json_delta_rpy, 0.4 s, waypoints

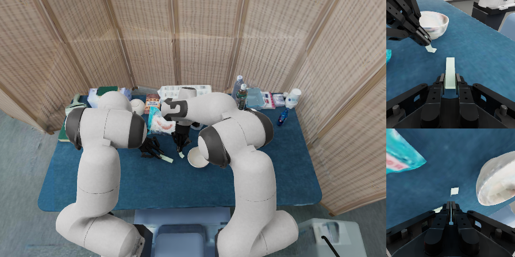R 436 32 59, -53 13 -84, -59 -77 26, 2. L 413 138 28, -31 -76 -57, -93 38 1, 18. Camera -89 -47 1122, 52 1 -85, 3 -100 1

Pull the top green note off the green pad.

{"right": {"position": {"x": -0.3, "y": -0.3, "z": -3.6}, "grip": 0.00}, "left": {"position": {"x": 0.8, "y": -0.6, "z": -4.2}, "rotation": {"roll": -0.1, "pitch": -0.2, "yaw": 0.2}, "grip": 0.00}}
